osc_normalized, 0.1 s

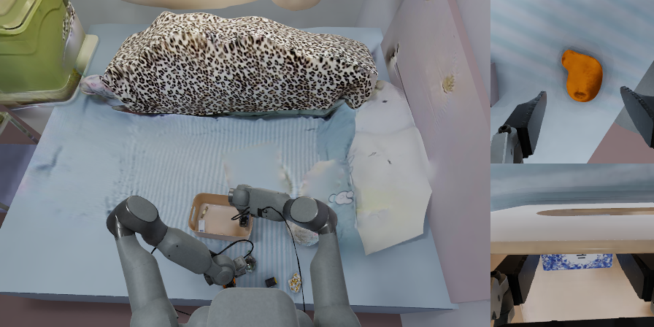R 503 38 23, 0 4 -100, -100 9 1, 66. L 217 94 63, 0 0 -100, -88 -48 0, 64. Camera 49 10 1413, 48 2 -88, 4 -100 0

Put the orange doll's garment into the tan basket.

[0.005, 0.003, 0.089, 0.000, 0.000, 0.000, -0.34, -0.004, -0.005, -0.076, 0.000, 0.000, 0.000, -0.26]
